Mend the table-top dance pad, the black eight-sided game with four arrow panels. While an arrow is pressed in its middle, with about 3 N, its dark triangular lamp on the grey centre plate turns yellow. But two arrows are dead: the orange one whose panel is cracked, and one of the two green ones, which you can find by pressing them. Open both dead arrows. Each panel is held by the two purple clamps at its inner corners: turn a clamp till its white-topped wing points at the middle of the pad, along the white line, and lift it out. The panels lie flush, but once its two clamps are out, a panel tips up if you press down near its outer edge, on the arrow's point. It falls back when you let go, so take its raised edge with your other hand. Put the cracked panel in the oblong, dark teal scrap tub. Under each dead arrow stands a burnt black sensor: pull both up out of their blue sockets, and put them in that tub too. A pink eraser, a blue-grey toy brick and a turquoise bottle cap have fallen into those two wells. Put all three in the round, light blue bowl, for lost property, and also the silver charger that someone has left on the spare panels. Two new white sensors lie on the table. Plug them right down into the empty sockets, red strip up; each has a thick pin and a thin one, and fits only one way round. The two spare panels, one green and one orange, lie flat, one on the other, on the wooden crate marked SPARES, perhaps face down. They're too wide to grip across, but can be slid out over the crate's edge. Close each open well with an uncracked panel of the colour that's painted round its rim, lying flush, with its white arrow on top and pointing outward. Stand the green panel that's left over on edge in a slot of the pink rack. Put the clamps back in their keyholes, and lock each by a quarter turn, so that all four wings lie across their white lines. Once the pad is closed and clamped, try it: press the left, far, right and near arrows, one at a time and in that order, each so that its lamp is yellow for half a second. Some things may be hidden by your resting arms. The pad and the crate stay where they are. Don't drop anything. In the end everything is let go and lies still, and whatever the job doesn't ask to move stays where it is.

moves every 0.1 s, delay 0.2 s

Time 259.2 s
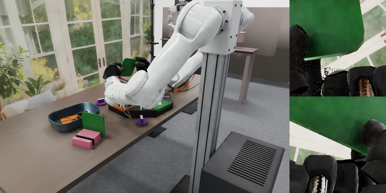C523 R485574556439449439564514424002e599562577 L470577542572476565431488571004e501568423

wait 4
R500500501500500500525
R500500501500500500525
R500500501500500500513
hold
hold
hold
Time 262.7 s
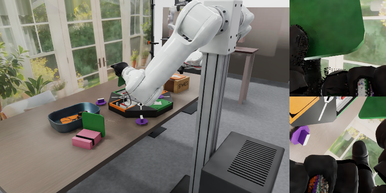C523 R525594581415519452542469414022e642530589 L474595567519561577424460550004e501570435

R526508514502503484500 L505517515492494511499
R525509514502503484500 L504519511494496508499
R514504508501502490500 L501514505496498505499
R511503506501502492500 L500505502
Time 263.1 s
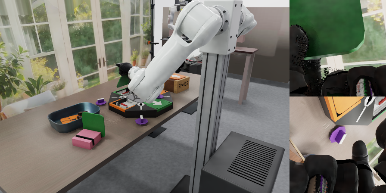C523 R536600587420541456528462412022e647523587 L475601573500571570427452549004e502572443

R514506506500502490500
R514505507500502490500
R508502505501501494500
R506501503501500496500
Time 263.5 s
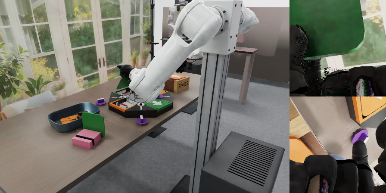C523 R543603591426553459519459411022e649520586 L475603574498573568427452549004e503572446

R507503503500500495500
R506502503500501495500
R505502503501501496500
R505502502500500497500
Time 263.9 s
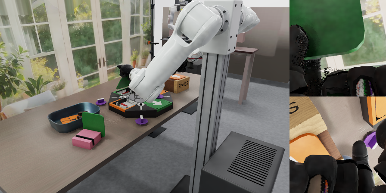C523 R546604592430559460515458411022e650519586 L475603574497573568428452549004e503572446

R505502502500500496500
R506502504501501496500
R502500502
hold
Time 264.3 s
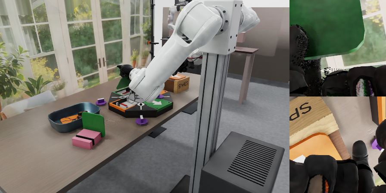C523 R548605594433563461512457410022e650519586 L475603574497573568428451549004e503572446

hold
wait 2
L500508501502500500499
L499517502503499500499
L498523500
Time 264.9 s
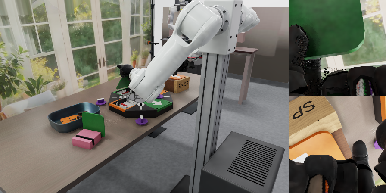C523 R549605594434564462511458410022e650519586 L475603574497572569428451549004e503572446

L498521499
L499517499
L500515499
L502513497
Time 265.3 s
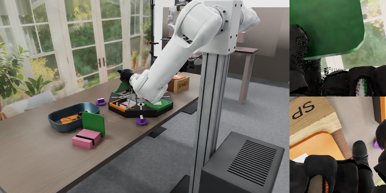C523 R549605594434564462511458410022e650519586 L475611574496571570428450547004e507574449

L504511495
L505510494
L504510494
L504511495
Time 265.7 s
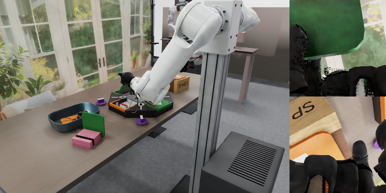C523 R549605594434564462511458410022e650519586 L476615574496571571428449547004e509576449

L504512495
L504512494
L504512494
L503511495
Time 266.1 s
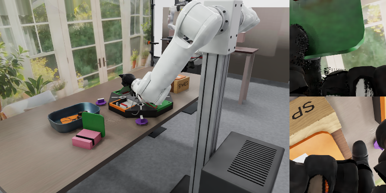C523 R549605594434564462511458410022e650519586 L477616572496570571428449547004e510576449

L502509496
L501508496
L501508497
L501508497
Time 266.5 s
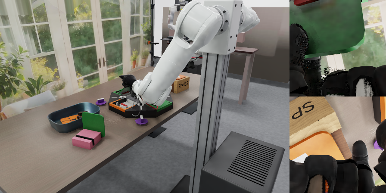C523 R549605594434564462511458410022e650519586 L478617572496570571428448546004e510577448

L501508497
L501507497
L501507497
L501507497
L501507497
L501507497
R500512500500500500540 L501507497499500499519
R500523499500500500540 L501507497499500499519
R503525498499500499521 L500506497499500499511
R503520498499500499506 L500500500
R502511500 L504497496
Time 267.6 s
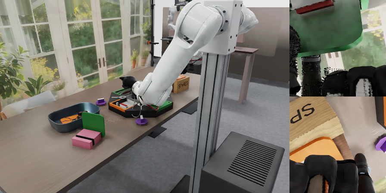C523 R548610594433564462511458410062e648521587 L478620571496571570427450547016e511577448

R502506500 L508495492
R506502504 L511495490
R510502508 L511495490
R514503512 L511488490
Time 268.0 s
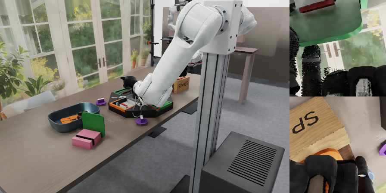C523 R548613594433564461511458410065e647523587 L480619569496571570427450547017e511577445

R514503512 L511482490
R514503512 L509477493
R515503512 L507477495
R512503509 L503484498
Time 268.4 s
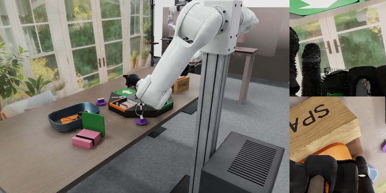C523 R551613597433563461512458410065e649520586 L485614565496571570427450547017e509577440

R513504509 L501493500
R514504510 Le505503497
R516505512 Le506504497
R515505511
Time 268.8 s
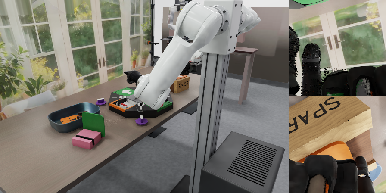C523 R554612600433563461512458410065e651519586 L486609564497571570427450547017e508576437

R514505509 L499498500
R511502505 L499498500
R508499502 L499498500
R506496501 L499498500
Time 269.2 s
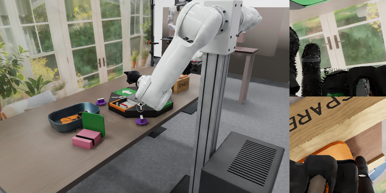C523 R557612604433563461512458410065e652517585 L486609564497571570427450547017e509577437

R503494500 L499498500
R501493501
R501496501 Le505503499
R502499501 Le505503499
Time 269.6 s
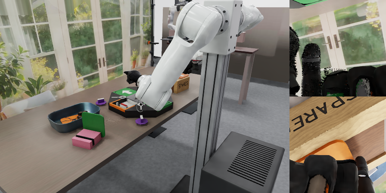C523 R558611603433564461511457410065e653515584 L486609564497571570427450547017e509577437

hold
hold
hold
hold
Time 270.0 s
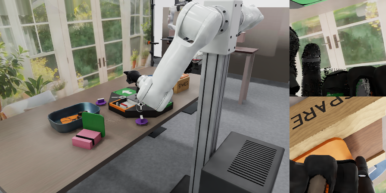C523 R558610604433564462511458410065e654515584 L486609564496571570427450547017e510577436

hold
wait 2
R507493509498501500460
R514486518497501500460
R518484531496503499485
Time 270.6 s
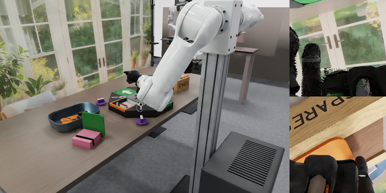C523 R559610604434564461511456411054e654514583 L486609564496571570427450547017e510577436

R519488536493505499500
R519489537492505499500
R519490537491505499500
R518491538491506500500
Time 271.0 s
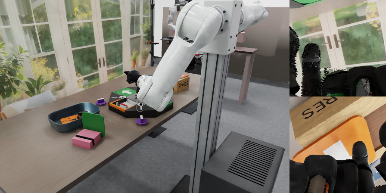C523 R566606613433560456507447416025e657510581 L486609564496571570427450547017e510577436

R518491538491506499500
R511494525496503499500
R508495525494504500500
R512498527488505500500
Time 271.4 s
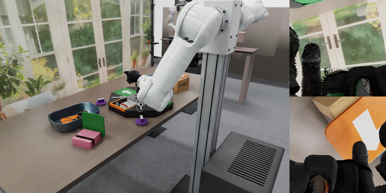C523 R573603626431555453501435424025e658509580 L486609564496571570427450547017e510577436

R511497529492505500500
R507501525490505499500
R505505523485506499500
R500511522484508499500
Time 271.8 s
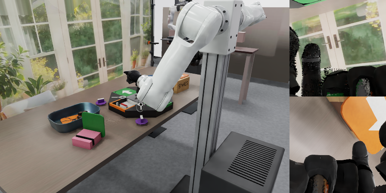C523 R578602635429549449495425434025e655512583 L486609564496571570427450547017e510577436

R495516516484508499500
R491519508486506500500
R489517504489505500500
R491515502490504499500
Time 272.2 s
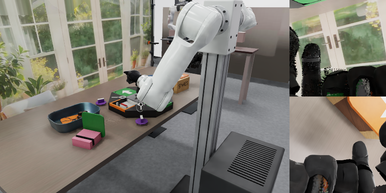C523 R579607641425538446488412454025e647520588 L486609564496571570427450547017e510577436

R493510501494503500500
R494508502496502500500
R496508501495502500500
R496508501495502500500
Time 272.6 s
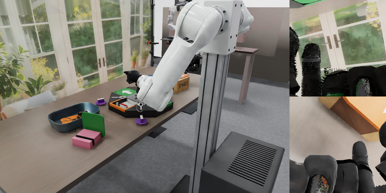C523 R577612642422532446485407466025e640526591 L486609564496571570427450547017e510577436

R495508501495502499500
R495507501495502499500
R494507500496502500500
R496505501497502500500
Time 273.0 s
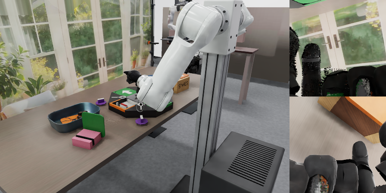C523 R576616642421529446484405473025e635530592 L486609564496571570427450547017e510577436

R498503500
hold
hold
hold
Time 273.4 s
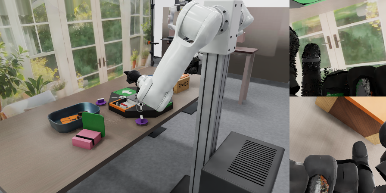C523 R575617642420527446483404477025e632532592 L486609564496571570427450547017e510577436

R492500496500499500500
R487499492
R489499493
R492498495
R493498495500499500500
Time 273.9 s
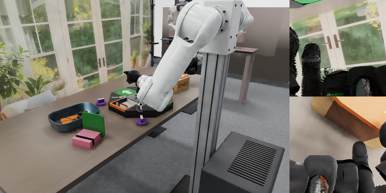C523 R572618640421527445483404477025e632532592 L486609564496571570427450547017e510577436

R493498494
R495499496
R495498497
R496498496
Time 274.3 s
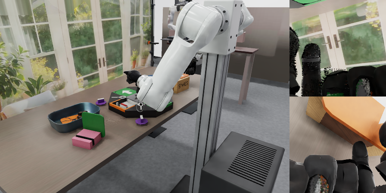C523 R569617637421527444483404477025e633531592 L486609564496571570427450547017e510577436

R495499495
R496500495
R498500497
hold
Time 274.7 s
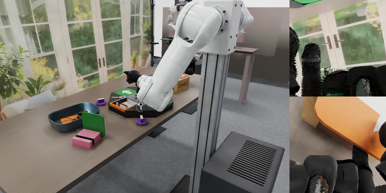C523 R567617636421527444483404477025e633531592 L486609564496571570427450547017e510577436

hold
hold
R500499500500500500475
R500499500500500500475
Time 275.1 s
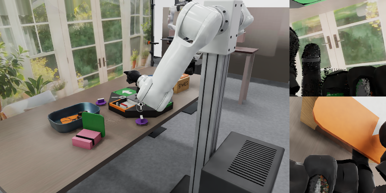C523 R567617635421527444483404477025e634531592 L486609564496571570427450547017e510577436

hold
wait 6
R501490502 L501493498495502506506
R502480503 L502486495491503513506
R497469502501500502500 L502481495491504515500
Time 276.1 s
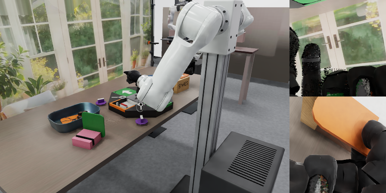C523 R567617635422527444483404477003e634530592 L486609564496572569428450548018e509577436

R493464499501500503500 L504484495491504514500
R493473498 L502489497494503509500e493494495
R486479493501499503500 L502492497495502507500e498498495
R477480487500498505500 L500494495494501508500
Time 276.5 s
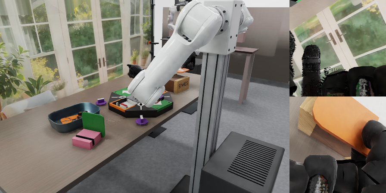C523 R566606635421526444484404477003e638526591 L487603562484579560441444558022e502571434

R472478484500498506500 L502493495493503510500
R482486490501499504500 L502495497496502507500
R483486489501498504500 L501495497496502506500
R478483487500498504500 L501496496494502508500
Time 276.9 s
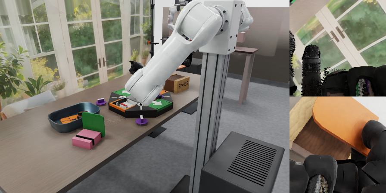C523 R558598630421522443490403476003e640524591 L488600560476581553450443565022e500569433

R472479484500498505500 L502494496493502510500e497496496
R480485489501499504500 L502497497495502506500e500500497
R480487487501498503500 L501497496496501505500
R476486485501498503500 L500497494494502509500
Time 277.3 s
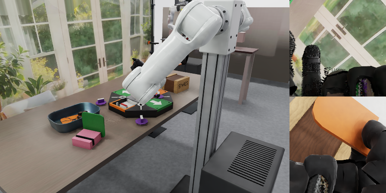C523 R550592625421518442496403475003e641523591 L488598559468582547458443571022e498567432

R470482482501497504500 L502496495494503510500
R478488487500498503500 L501498497496502506500
R477489487501498503500 L502498497495501506500
R473489484502497502500 L502498495494502509500
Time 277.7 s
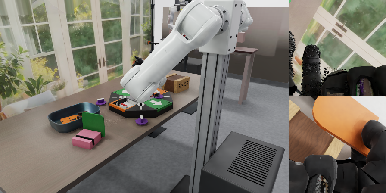C523 R541587620421516440500403474003e639523591 L489597557460582542466444576022e496566431

R467486479502496503500 L503497495494503509500
R477490485501498503500 L501499496495501506500
R477491485501497502500 L501498496495501506500
R473492483502497501500 L502498495494502509500
